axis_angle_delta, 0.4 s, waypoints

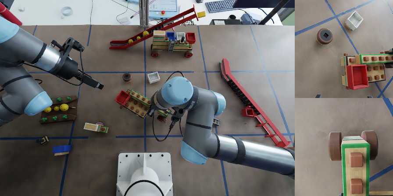R 348 -44 92, 12 17 -98, -83 56 -1, 32. L 421 203 201, -7 -49 -87, -58 -69 44, 72. Camera 184 -5 699, 32 -2 -95, -3 -100 1

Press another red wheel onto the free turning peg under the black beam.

right position: -0.1 0.0 -0.6; rotation: -0.58 0.01 0.81 1.8; gripper: 0.0
left gripper: 7.1
